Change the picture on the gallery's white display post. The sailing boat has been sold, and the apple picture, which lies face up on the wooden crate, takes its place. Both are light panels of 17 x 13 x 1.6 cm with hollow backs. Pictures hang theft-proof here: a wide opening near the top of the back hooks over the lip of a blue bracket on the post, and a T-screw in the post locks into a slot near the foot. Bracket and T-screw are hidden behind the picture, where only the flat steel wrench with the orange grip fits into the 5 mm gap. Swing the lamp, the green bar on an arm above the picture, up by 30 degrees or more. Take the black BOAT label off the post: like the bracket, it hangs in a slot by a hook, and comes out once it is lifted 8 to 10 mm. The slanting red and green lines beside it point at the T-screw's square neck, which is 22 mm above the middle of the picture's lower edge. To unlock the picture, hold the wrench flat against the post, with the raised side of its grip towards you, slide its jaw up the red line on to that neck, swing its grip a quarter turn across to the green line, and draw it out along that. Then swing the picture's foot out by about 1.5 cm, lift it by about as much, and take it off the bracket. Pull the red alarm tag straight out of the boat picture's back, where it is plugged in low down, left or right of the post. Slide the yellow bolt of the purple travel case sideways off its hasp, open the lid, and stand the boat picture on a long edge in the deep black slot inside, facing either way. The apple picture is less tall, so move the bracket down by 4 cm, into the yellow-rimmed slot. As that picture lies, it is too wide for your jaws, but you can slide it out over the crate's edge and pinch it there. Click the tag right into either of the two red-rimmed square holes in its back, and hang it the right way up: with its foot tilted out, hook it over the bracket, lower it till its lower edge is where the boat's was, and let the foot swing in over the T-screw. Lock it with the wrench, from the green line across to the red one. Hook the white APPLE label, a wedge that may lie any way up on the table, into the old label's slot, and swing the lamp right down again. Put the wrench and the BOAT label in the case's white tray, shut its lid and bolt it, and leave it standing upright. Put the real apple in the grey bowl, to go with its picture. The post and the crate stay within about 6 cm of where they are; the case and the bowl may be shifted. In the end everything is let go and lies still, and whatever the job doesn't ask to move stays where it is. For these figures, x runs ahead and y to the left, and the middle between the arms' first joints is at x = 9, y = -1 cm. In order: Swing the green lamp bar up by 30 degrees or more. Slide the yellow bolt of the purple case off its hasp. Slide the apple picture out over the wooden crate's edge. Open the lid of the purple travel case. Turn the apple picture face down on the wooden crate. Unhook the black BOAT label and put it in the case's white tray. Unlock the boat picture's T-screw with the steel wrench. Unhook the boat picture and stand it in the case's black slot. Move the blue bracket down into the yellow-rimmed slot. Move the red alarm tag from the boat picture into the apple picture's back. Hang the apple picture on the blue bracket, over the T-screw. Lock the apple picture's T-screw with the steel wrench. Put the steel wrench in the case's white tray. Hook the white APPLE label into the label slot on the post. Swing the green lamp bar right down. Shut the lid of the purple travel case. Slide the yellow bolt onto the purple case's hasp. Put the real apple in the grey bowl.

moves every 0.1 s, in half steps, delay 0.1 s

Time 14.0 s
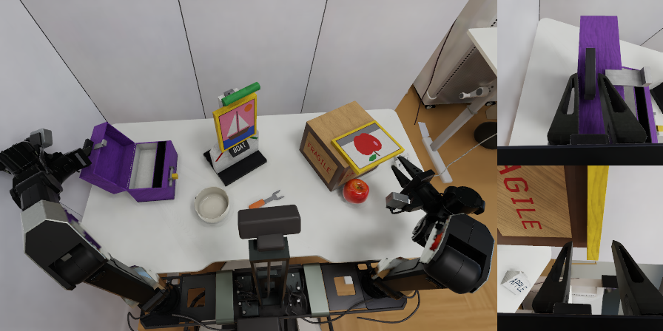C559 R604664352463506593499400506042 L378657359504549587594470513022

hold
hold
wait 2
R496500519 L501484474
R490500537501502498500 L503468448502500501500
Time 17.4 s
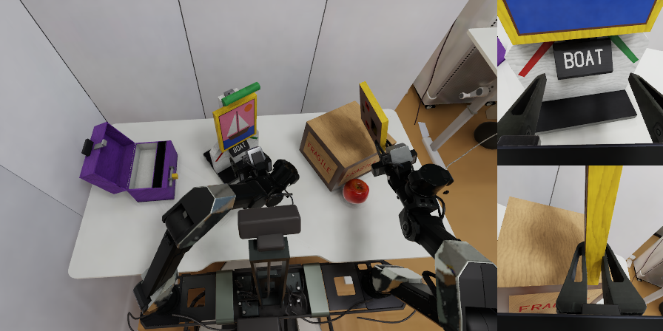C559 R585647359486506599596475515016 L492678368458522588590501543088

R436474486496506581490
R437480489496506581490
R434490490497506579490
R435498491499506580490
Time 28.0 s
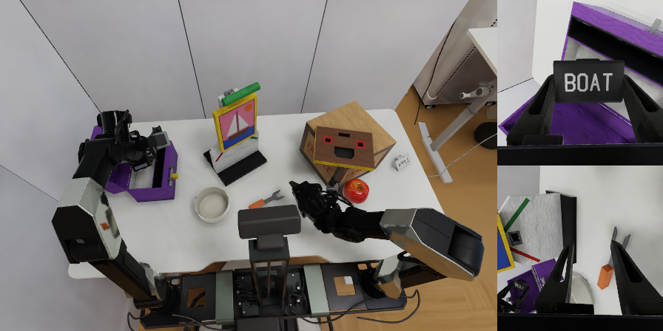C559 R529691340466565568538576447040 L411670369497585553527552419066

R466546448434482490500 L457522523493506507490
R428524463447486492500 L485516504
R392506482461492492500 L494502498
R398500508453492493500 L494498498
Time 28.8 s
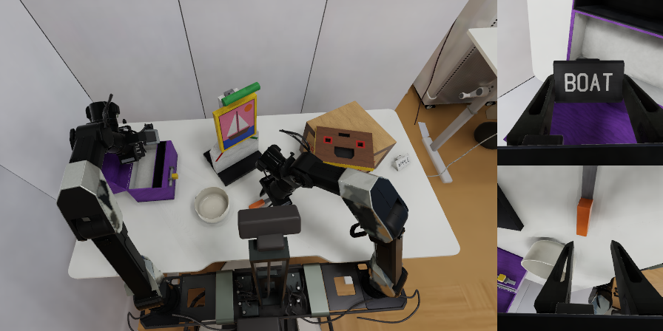C559 R509691333462592491550512414040 L406673372496587550523549416066

R507524535464510502500
R502524511480504500500
R501514508
R500506503
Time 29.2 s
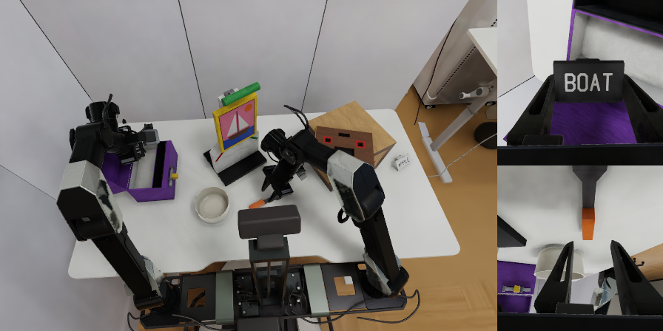C559 R510694337461590479546499411040 L406673372496587550523549416066

hold
hold
R482522494503496500500 L499520502
R465546487503494500500 L498538503498498499490
R465560477500494497500 L498554499
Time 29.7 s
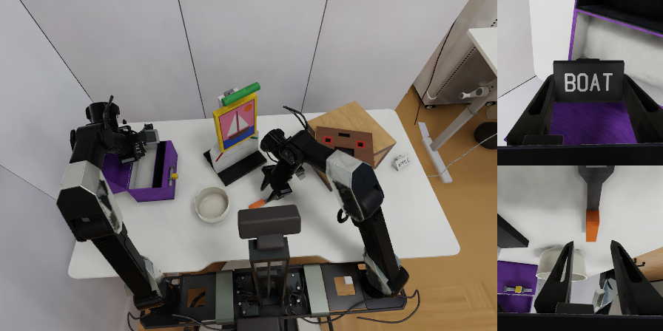C559 R507697338460589481547502412040 L405676372496586551523550417066

R473562476498496496500 L500556500
R484546484 L500550497
R489530487 L502538497
R496514492 L501528496
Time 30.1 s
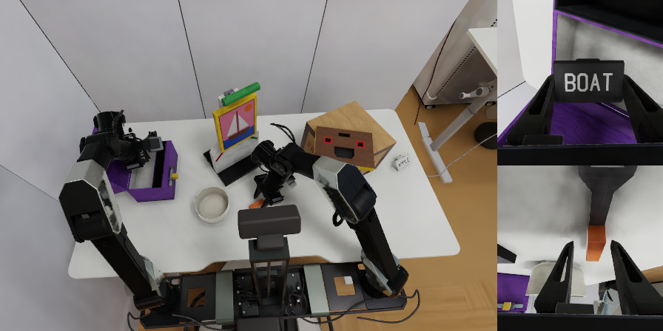C559 R503705335461590479548501412040 L405685373496587550524549416066

R497508493 L501524498
R498504496 L501514498
R500502497 L501506498
R500502497498500499460
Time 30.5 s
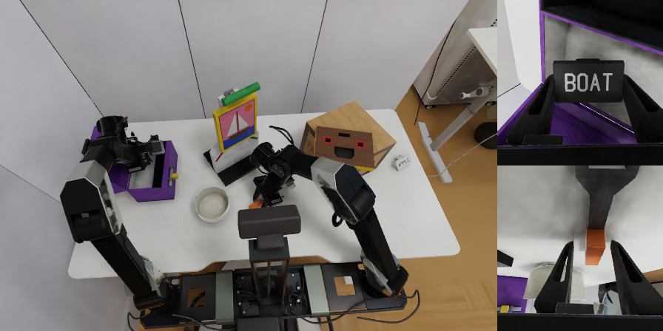C559 R503706335461590479548500412040 L405687372496587549524549416066

R500502497498500499460
R500502497498500499474
R498502499500500500485
R498502499500500500485
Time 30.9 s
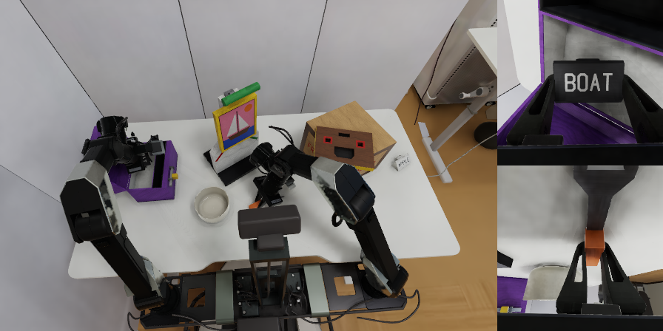C559 R503706334461590479548500412016 L405688372496587549524549416065

R500502497500500500485
R498500499
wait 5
R498468503504496501490
R495436504510494503490
R474422516535484510490
R458422524556474515490
R449432523563470515490
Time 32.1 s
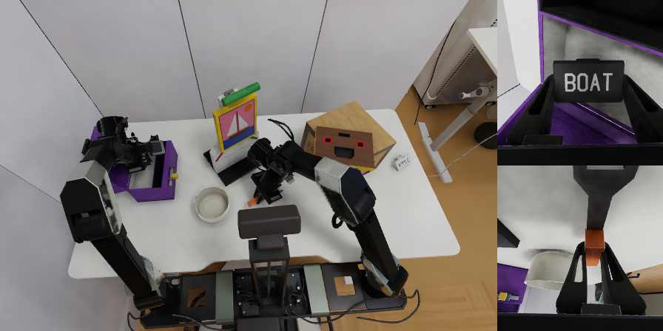C559 R500697337462592493556517419016 L405688372496587549524549416066

R450440518563470515490
R453452518563470515490
R455460515561470514490
R457468516562470513490
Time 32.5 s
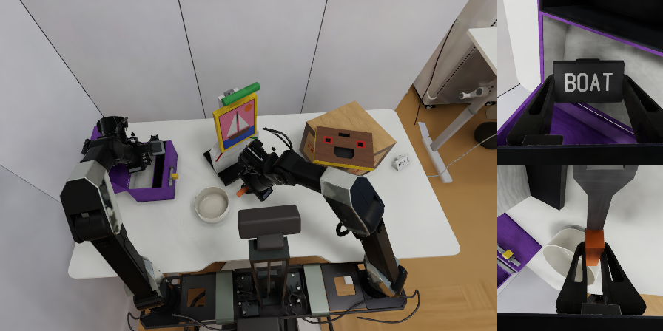C559 R490690343452585523567552447016 L405688372496587549524549416065

R457474516562470513490
R458486514560470513490
R460494515560470513490
R461506517561472511490
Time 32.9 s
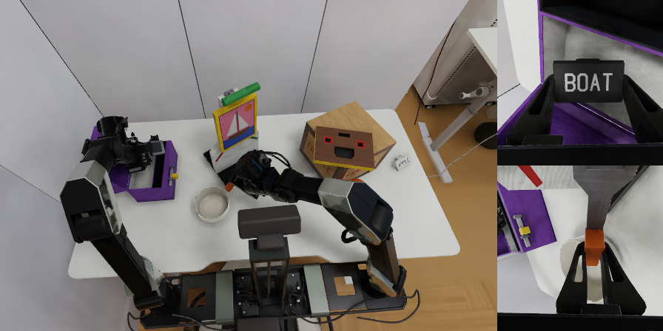C559 R481687347438565545569572490016 L405688372496587549524549416065

R460516518561474511490
R460522521557474509490
R463534528554476507490
R471528531532486503490
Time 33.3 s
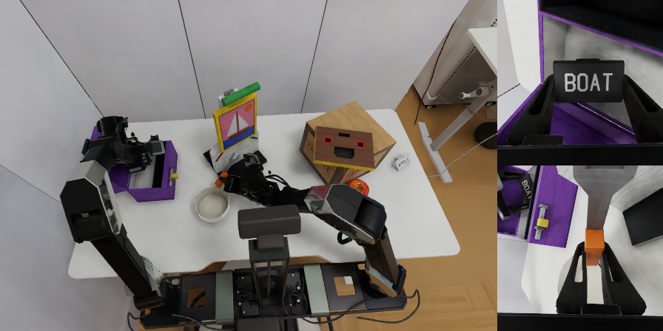C559 R472687351424537554560572535016 L405688372496587549524549416065

R481524533510496500490
R491510526
R498496516
R501494508
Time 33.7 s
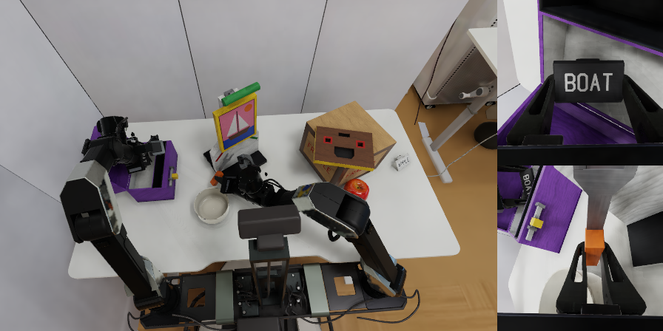C559 R469692354423536553560570539016 L405688372496587549524549416065

R501492508
R501492508
R501490508
R503492507
R500494503
hold
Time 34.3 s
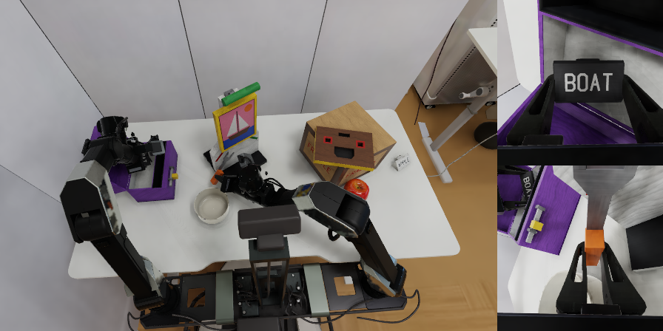C559 R469691355424535554560570539016 L405688372496587549524549416065

hold
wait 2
R491496513503502502490 L500500500500500500514
R481494526505504506490 L500500500500500500511
R479500529 L500500500500500500509
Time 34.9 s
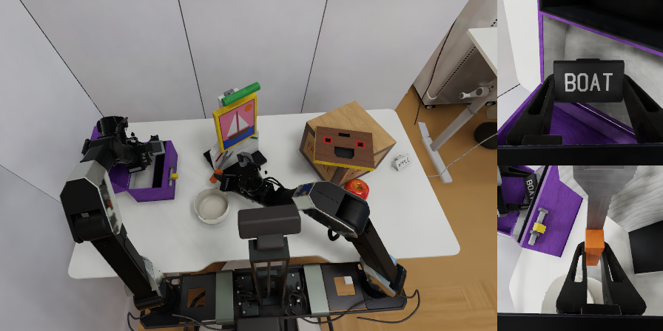C559 R468689357423533555558571540016 L405688372496587549524549416075

R483508527500500500490
R498500520
R509488519
R517482514 L502470501
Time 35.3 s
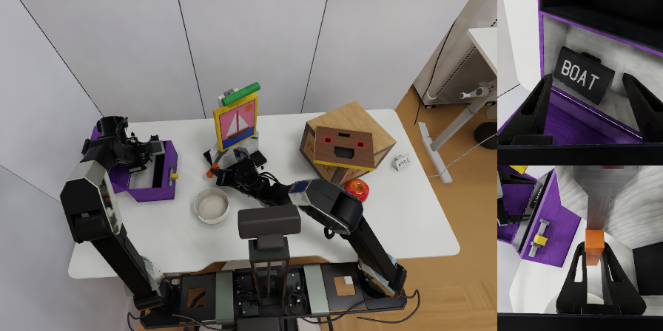C559 R466689360423533554559570540016 L405688372496587549524549416075

R522476518 L503438502
R524472522 L513420507504486488461
R523472519 L524422507506474477461
R523474516 L539440503506462465474
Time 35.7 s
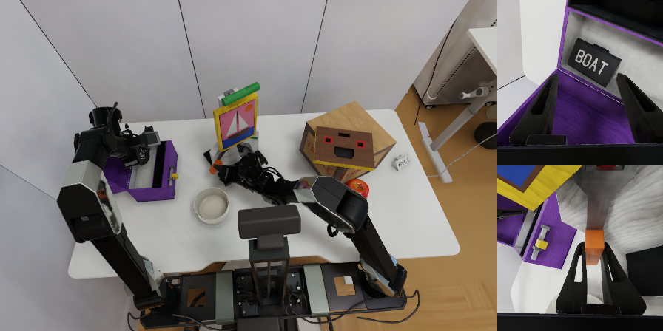C559 R469686363423533555559570540016 L407675372498586550537547420043

R521472515502504501490 L546458504507454456493
R518472513 L549470500504452454500
R515474510 L548472498501452454500
R515476510502502504490 L550470496499452453500
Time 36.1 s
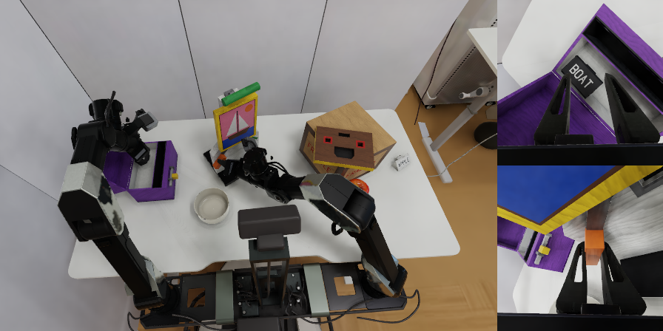C559 R473682365424533556559570540016 L415669372507584553577529443037

R515478510 L548470495498452452500
R513478509 L549472493495454452500
R514478508 L547472492495454452500
R511486505 L549472490493454451500
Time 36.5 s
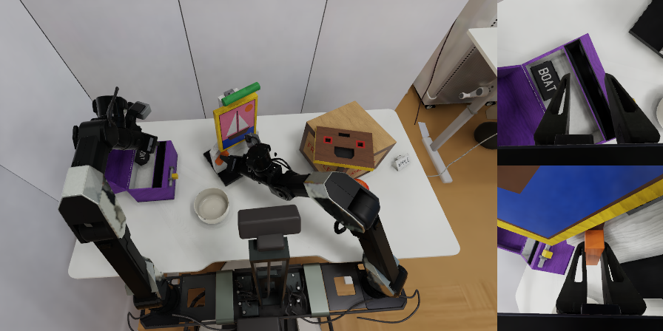C559 R475679367424531556558571540016 L424663371517582555597496476037

R505490503 L547472489490456451500
R511500508512502487490 L548474488488456452500
R521508515521502473490 L546472487486456451500
R522508518525502469490 L546470484484458450500
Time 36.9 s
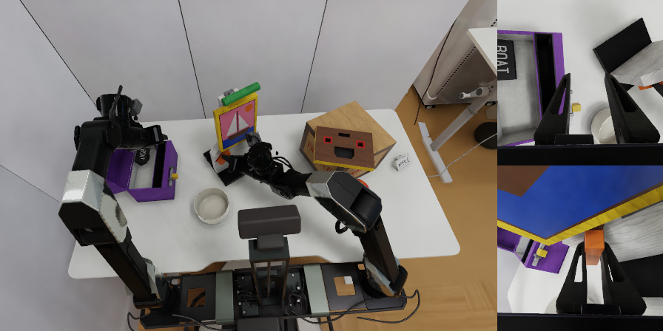C559 R477681368427535558565561545016 L433658369527579556591460513037

R523508519523504467490 L544470483484458450500
R523504519522504469490 L544472483482458450500
R523502519524502470490 L546472481479460450500
R525500520524502470490 L544474480476460451500
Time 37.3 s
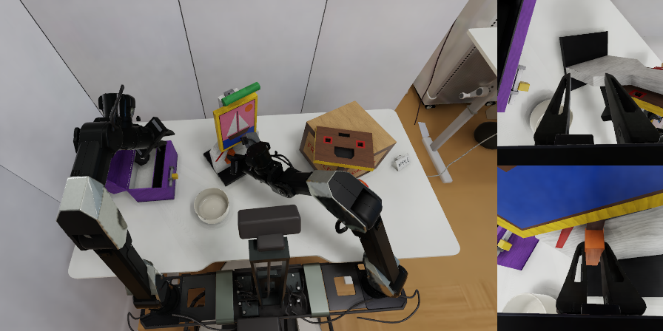C559 R481684371436542565577536553016 L441653366537574556561435546037

R525498520524502470490 L543472477473460451500
R525496520524502470490 L543470477473462451500
R525494520524502470490 L543470477472464453500
R525490520525502469490 L540472475469464454500
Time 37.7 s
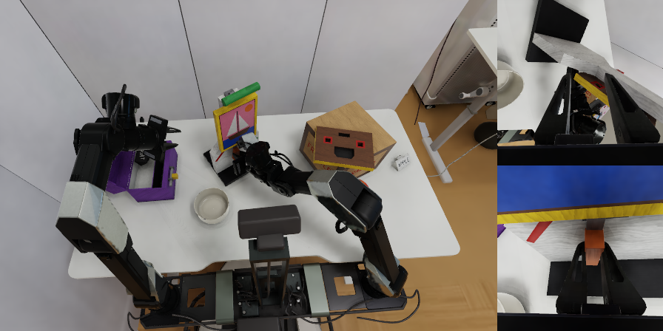C559 R486685374447545572582508556016 L449648362546571554518433572037

R527488521525502469490 L541472473468464452500
R525488520524502470490 L540472472465464453500
R526486519525502471490 L539472469464466454500
R524484517525502471490 L537472470463468456500
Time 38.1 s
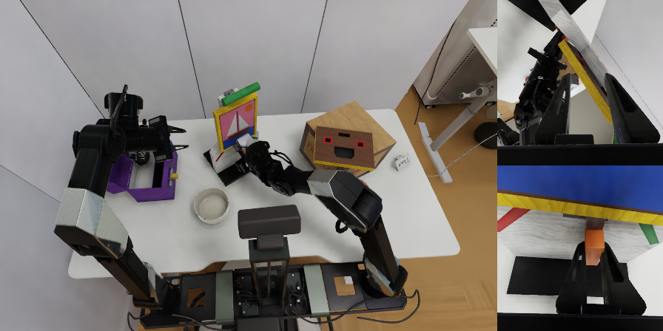C559 R491684378458544579580478555016 L456643357555567550474456586037

R524482517524502470490 L538472468461468455500
R523480516524502470490 L535472468460468457500
R523478516524500470490 L534472466459470458500
R521476515525500471490 L522482479476484475500
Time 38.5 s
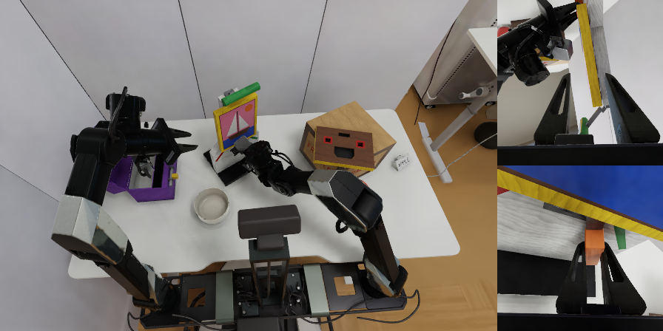C559 R496682381467539586571450549016 L462637351564562546444496583037

R521474515525502471490 L510492490495498494500
R518474513521502473490 L504498498
R517476510519502477490 L504500498
R514476508518500481490
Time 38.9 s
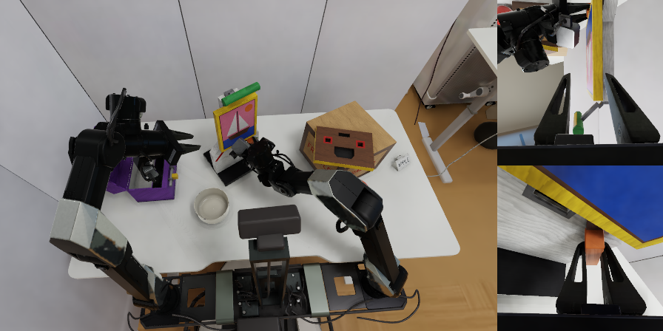C559 R500679384475532591558429540016 L463636350565561546443499582037

R514478508518500481490
R509482504511502491490
R506486502505502496490
R505488503
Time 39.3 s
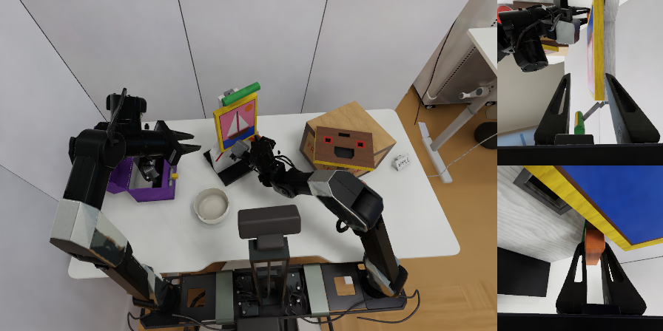C559 R501677385476528593552423537016 L464636350565561545443499582037

R505488503
R505488503
R505486503
R505488503
R503488502
R503490502
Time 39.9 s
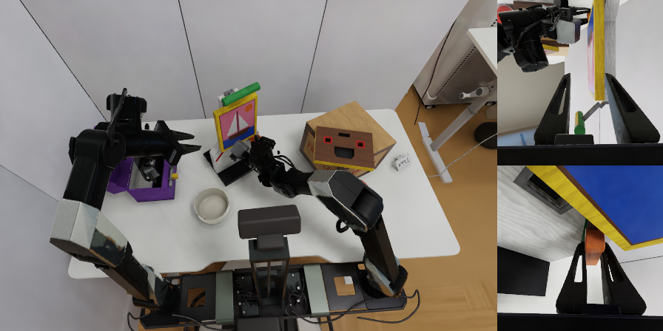C559 R501677385477528593551422536016 L464636350565561545443499582037

R498498499495502514490 L523510543
R492506497488502523490 L546518587
R499516502489500519490 L546530580
R509522509494498508490 L533534546
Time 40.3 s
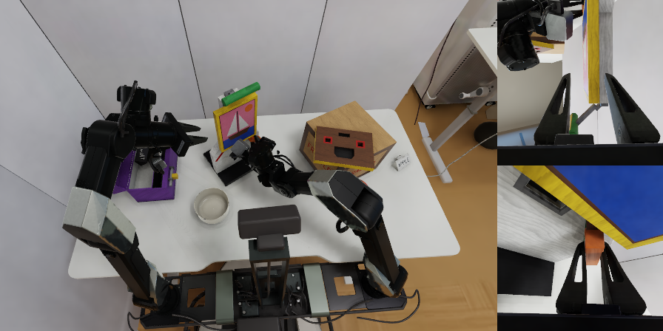C559 R500678384476530592556427539016 L470639361565561545443500582037

R520530514 L513516512
R528538520 L503502502
R537550527
R542558530
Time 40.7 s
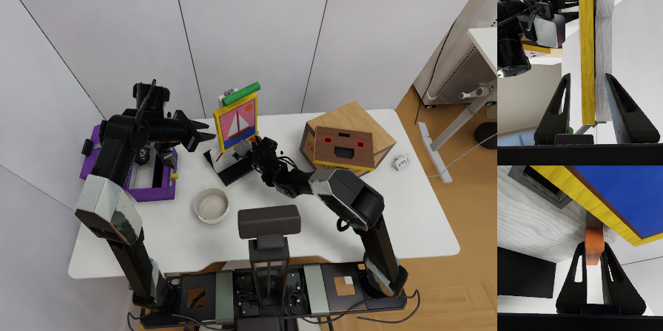C559 R503681386474529592557428539016 L472641362566561545444500583037

R545562530
R535570523493498500490
R540568499494496498490
R546566477492496497490
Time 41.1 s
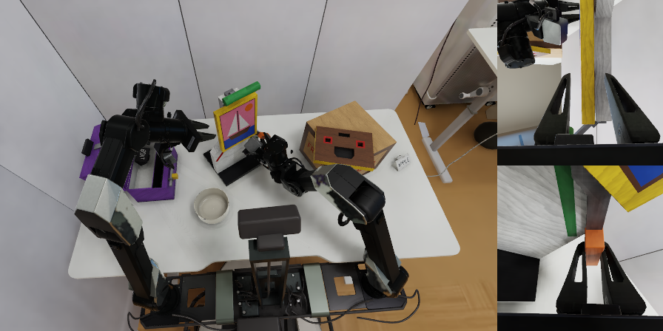C559 R511685392475525594561428535016 L472641362565561545444500583037

R542552444491494496490
R537530424494492498490
R525514403489476477490
R513510386483460456490
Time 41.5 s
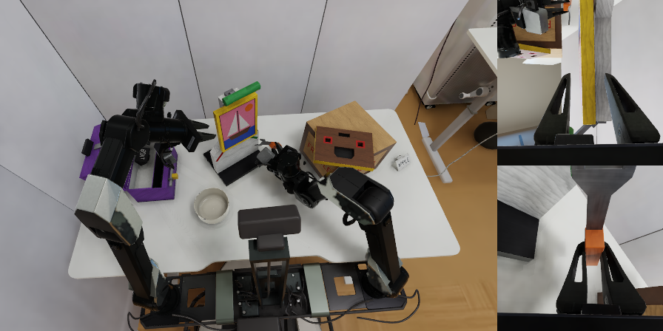C559 R520690381474529592552424539016 L472641362565561545444500583037

R503496389483454448490
R502486398484456450490
R500494414483456448490
R498502427483454448490
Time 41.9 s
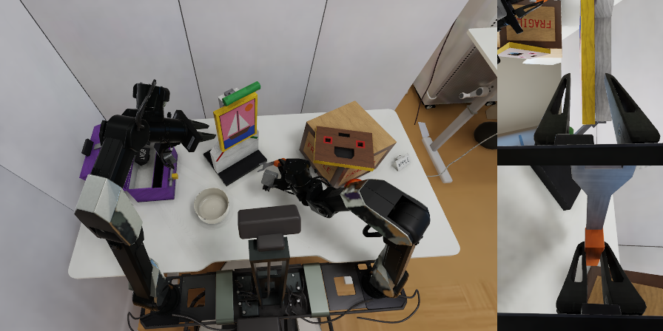C559 R522690364466551579505417556016 L472641362565561545444500583037

R498506444483456448490
R500514451482458446490
R497524459481458444490
R497532463479458443490
